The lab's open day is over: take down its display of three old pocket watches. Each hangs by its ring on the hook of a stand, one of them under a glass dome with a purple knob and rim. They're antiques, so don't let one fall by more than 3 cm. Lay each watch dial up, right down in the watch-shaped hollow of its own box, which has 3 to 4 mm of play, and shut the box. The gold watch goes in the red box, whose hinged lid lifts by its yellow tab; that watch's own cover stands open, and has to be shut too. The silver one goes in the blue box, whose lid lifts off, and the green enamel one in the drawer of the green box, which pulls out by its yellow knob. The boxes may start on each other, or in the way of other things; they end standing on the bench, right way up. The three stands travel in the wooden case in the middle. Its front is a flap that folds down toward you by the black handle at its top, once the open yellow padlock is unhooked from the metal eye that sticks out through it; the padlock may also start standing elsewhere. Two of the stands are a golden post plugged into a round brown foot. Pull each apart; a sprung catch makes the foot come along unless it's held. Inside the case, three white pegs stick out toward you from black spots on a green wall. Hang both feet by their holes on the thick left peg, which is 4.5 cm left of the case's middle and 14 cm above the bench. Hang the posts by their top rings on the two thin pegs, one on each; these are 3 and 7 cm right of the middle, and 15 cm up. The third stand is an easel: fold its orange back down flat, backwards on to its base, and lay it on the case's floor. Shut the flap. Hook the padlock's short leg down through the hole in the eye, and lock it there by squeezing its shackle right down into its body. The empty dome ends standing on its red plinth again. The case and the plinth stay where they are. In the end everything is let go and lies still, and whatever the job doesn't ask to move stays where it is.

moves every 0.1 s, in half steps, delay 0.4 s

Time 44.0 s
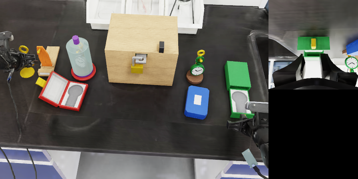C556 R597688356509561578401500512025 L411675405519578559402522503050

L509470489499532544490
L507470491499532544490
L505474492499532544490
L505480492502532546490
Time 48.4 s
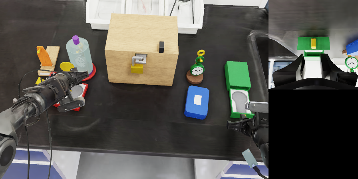C556 R597688356509561578401500512025 L447682393493569572596486523050

L505538490493514519490
L503540490493514519490
L501536492493510517490
L498532494495506514490
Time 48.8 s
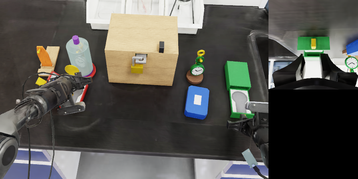C556 R597688356509561578401500512025 L450685392496569572599492513050

L496528496495504514490
L494526496495502512490
L492526497495502512490
L492526497495502512490
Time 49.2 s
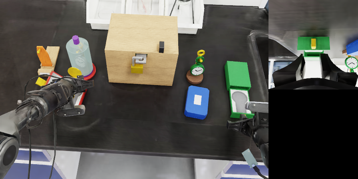C556 R597688356509561578401500512025 L452687391498570572600494508050

L492520497497500510490
L492512499499500508490
L492504499
L494502498
